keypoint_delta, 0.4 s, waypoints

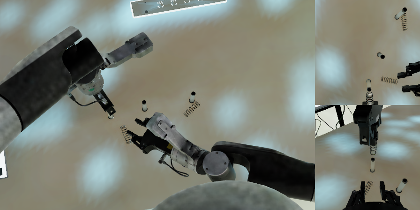R -53 998 283, -76 42 50, 55 -1 83, 30. L -134 945 340, 8 100 5, 59 -1 -80, 15. Camera 1079, 0 94 33, 100 0 0

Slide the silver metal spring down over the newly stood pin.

R500500500498500497503500504 L500510499491500512509500488
